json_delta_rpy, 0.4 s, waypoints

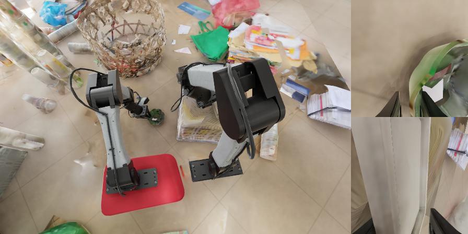R 281 -230 297, 2 -73 -68, 3 -68 73, 42. L 364 120 25, -11 -47 -88, -19 -85 48, 20. Camera 0 0 850, 38 -6 -92, -14 -99 1

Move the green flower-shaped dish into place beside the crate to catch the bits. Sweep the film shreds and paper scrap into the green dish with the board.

{"right": {"position": {"x": -1.9, "y": 38.8, "z": -17.2}, "rotation": {"roll": -0.6, "pitch": 0.3, "yaw": 0.3}, "grip": 0.51}, "left": {"position": {"x": 3.8, "y": 19.2, "z": 63.0}, "rotation": {"roll": -1.2, "pitch": 0.7, "yaw": 0.0}}}
